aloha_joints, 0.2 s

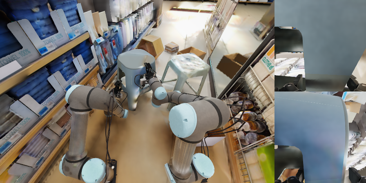R joints 101 -73 113 -220 -87 90, 650 -26 434, 97 25 0, 0 0 100, 88. L joints 73 -48 116 -241 -98 -89, 705 194 206, 90 -41 -12, -11 4 -99, 87. Camera -111 67 969, 68 -3 -73, -4 -100 -1
[1.279, -0.846, 2.022, -4.202, -1.706, -1.558, 0.99, 1.765, -1.275, 1.972, -3.840, -1.512, 1.570, 1.00]

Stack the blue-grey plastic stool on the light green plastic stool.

[1.278, -0.841, 2.011, -4.194, -1.705, -1.558, 0.99, 1.765, -1.267, 1.962, -3.835, -1.514, 1.568, 1.00]
